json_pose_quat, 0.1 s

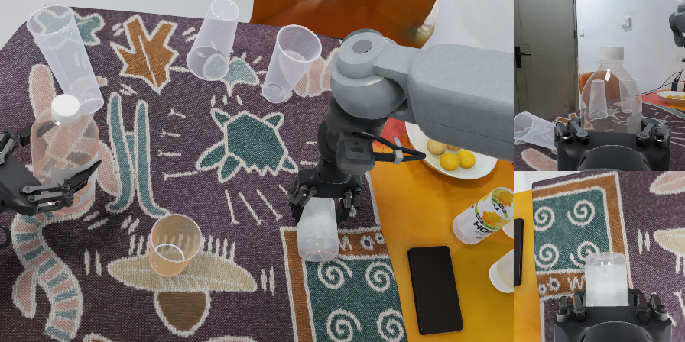R 488 -170 52, -20 -12 -97, 12 98 -15, 62. L 573 193 136, 65 -75 -11, -76 -66 0, 82. Camera 153 202 845, 45 -30 -84, -14 -95 27
{"right": {"position": [0.488, -0.170, 0.052], "rotation": [0.098, -0.068, -0.990, 0.070], "gripper": 0.062}, "left": {"position": [0.573, 0.193, 0.136], "rotation": [0.276, 0.676, -0.310, 0.608], "gripper": 0.082}}

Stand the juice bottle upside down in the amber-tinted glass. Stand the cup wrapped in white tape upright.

{"right": {"position": [0.493, -0.166, 0.076], "rotation": [0.055, -0.066, -0.994, 0.065], "gripper": 0.058}, "left": {"position": [0.573, 0.195, 0.164], "rotation": [0.245, 0.663, -0.321, 0.631], "gripper": 0.079}}
